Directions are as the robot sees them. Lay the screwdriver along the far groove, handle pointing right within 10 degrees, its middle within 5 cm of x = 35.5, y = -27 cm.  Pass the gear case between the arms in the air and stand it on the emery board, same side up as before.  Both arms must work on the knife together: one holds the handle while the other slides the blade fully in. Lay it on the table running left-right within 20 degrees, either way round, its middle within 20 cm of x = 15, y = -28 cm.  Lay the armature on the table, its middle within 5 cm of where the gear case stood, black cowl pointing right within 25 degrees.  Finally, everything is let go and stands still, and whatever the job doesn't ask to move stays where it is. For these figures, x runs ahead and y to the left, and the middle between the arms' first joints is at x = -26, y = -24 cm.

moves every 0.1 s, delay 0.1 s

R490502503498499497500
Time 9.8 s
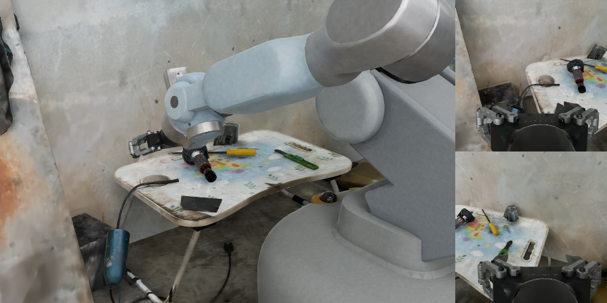C521 R593600614434559547558499582104e687523507 L467605509468559574592500540104e549521397

R480505507497497494500
R468501511497495493500
R465503511496496493500
R463502512496496493500
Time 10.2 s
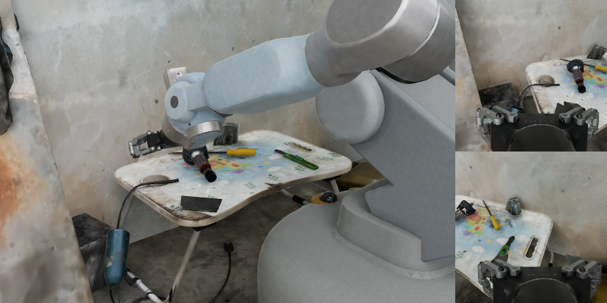C521 R587603616438566542555499583104e687527514 L467605509468559574592500540104e549521397

R464502512495495492500
R464502513495495492495e487519555
R465503513496495492495e508485596
R466506512496495492494
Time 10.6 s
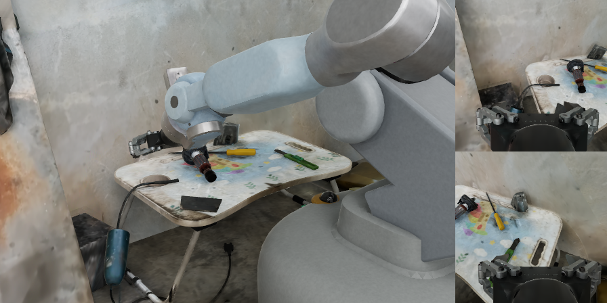C521 R571604620444577532550500587102e682534537 L467605509468559574592500540104e549521397

R472510513497494489500
R470510511497494491500e478465596
R471509513497495492500e469472578
R470509515498495494500
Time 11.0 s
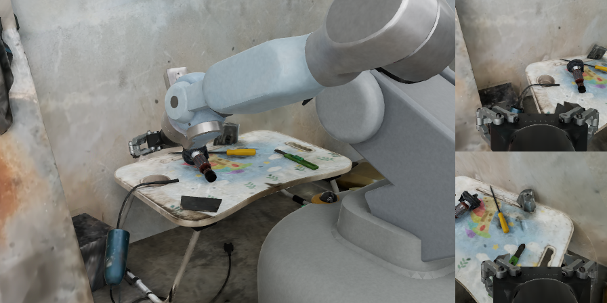C521 R558608624452585523544501590098e680521578 L467605509468559574592500540104e549521397

R469508516499495495500
R469510514499496496500e461489541
R469510515500496496500e461491536
R469511515500496497494
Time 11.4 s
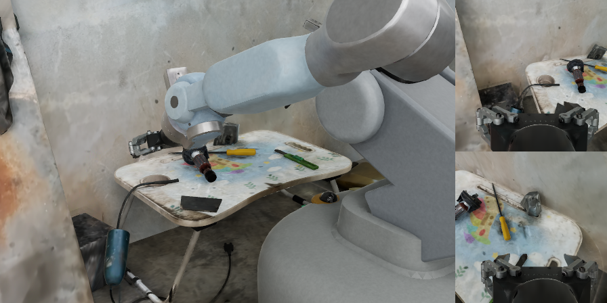C521 R546612628456588517538501592098e665517597 L467605509468559574592500540104e549521397

R469511515500496499494
R470512514500496499494
R471513514500497499500e466499516
R470512514500496500500
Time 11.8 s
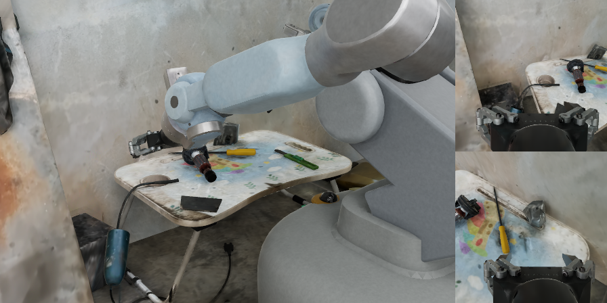C521 R533616632457589514533501595092e651518604 L467605509468559574592500540104e549521397

R471512514501496500500
R484508511
R485507508500499500500e478491511
R483508509500498499500e474488513
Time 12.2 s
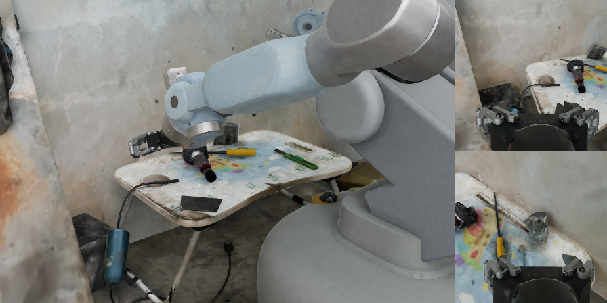C521 R524620636456589513528501596092e640519608 L467605509468559574592500540104e549521397

R480506509501497499500
R489503507
R494504506
R491504505500499500500e485490507
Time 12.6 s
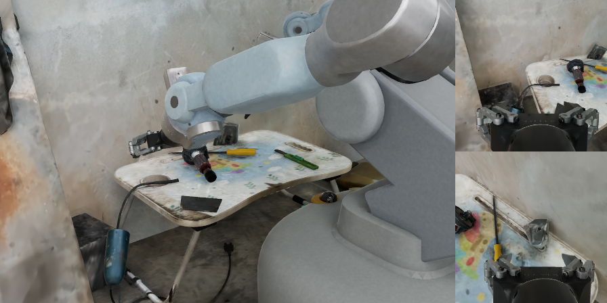C521 R518622638456589512526500597092e632516611 L467605509468559574592500540104e549521397

R489503503e482488509
R493503506
R494503505501499500500
R493503503
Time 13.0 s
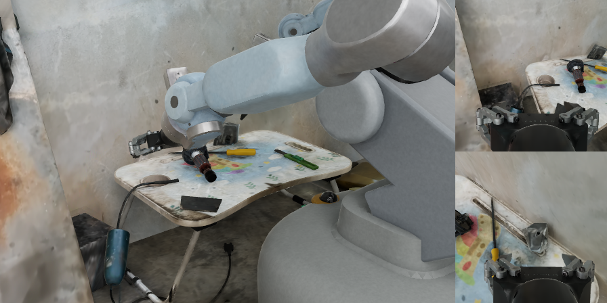C521 R514624639456589511525500597092e627513613 L467605509468559574592500540104e549521397

R493502504500499500500e486491505
R493502504e485489506
R496500504
hold
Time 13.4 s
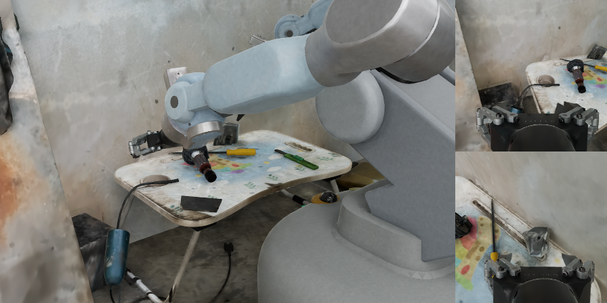C521 R512624640455589510524500597092e623511614 L467605509468559574592500540104e549521397

hold
hold
hold
R494512504500497500489
R488524507500495500489
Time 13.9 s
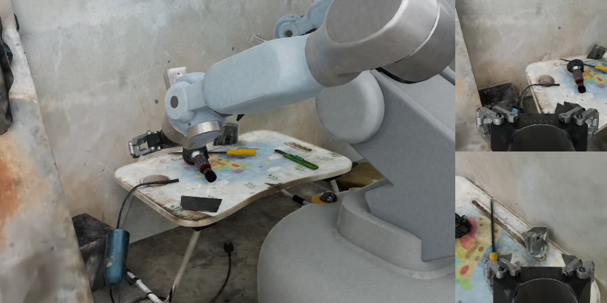C521 R511625640455589510523501597091e621512614 L467605509468559574592500540104e549521397

R487532509500497499488
R489534510501500499493
R491531507501501499495
R493526504
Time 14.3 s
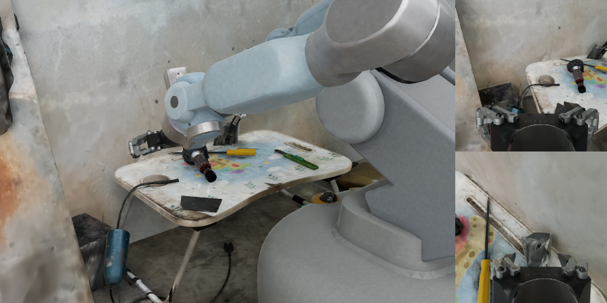C521 R505636642454589508519500598078e611516611 L467605509468559574592500540104e549521397

R498515504500500499460
R502506503500500499460
R503502503500501500460
R501501501500500500460
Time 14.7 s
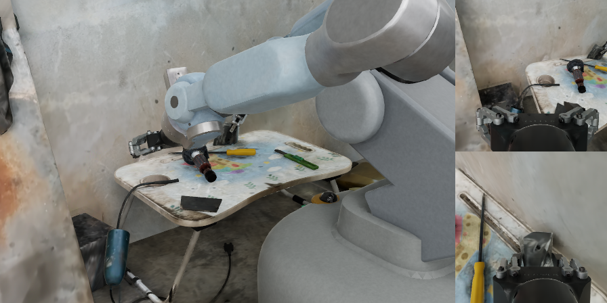C521 R503641643455589508519500598054e605519608 L467605509468559574592500540104e549521397

R501501501500500500460
R501501501500500500460
R502492494500498500490 L506502508494502498500
R503483488500496500490 L511503516489504496500
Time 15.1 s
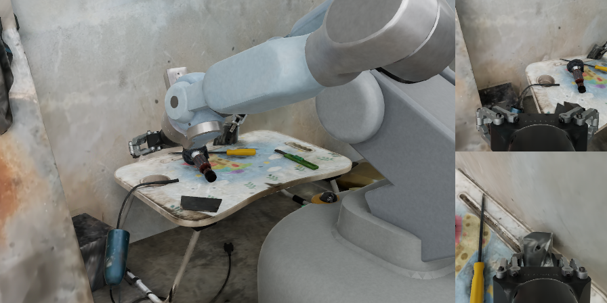C521 R503641643455589508519501598054e605519608 L467605509468559574592500540104e549521397

R501480476500492500490 L516498529488507496500
R497482466500489501490 L518499531486509496500
R498488458500488501490 L519499533487511497495
R501490460500488501490 L518498534489511497495
